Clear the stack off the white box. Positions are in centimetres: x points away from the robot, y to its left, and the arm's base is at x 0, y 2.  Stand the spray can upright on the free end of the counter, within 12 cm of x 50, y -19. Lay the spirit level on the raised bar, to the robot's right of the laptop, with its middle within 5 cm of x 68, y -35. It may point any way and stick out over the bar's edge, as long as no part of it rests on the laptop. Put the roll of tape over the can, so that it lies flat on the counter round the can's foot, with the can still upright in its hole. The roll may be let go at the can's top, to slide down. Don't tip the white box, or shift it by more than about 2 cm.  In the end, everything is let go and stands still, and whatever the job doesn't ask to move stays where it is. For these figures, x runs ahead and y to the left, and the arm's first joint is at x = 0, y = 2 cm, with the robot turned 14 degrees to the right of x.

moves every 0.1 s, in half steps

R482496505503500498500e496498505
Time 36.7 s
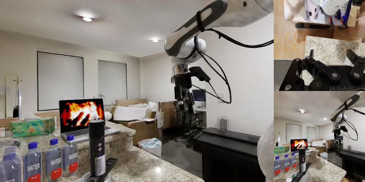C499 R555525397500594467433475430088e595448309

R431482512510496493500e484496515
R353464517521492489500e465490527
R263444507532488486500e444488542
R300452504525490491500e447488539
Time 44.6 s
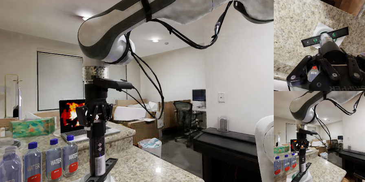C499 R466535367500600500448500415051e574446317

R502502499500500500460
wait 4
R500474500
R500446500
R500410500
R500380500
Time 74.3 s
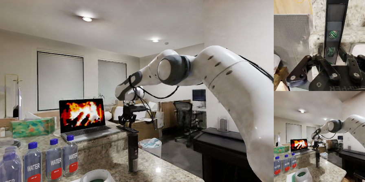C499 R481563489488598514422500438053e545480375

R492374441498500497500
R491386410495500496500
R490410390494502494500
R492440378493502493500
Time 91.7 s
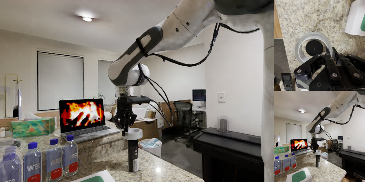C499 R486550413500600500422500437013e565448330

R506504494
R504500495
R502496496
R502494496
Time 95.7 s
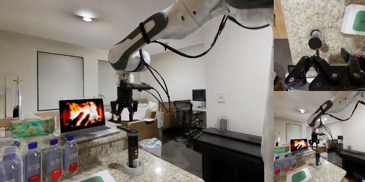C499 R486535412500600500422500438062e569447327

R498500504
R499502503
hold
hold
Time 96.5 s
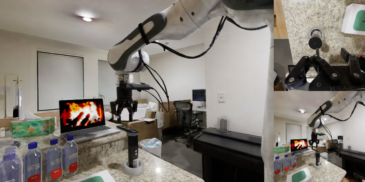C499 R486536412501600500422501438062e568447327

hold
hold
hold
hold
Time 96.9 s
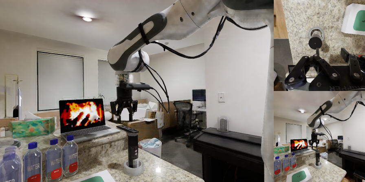C499 R486536412501600500422501438062e568447327

hold
hold
hold
hold
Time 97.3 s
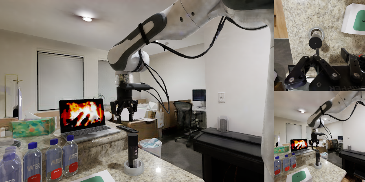C499 R486536413501600500422501438062e568447327

done
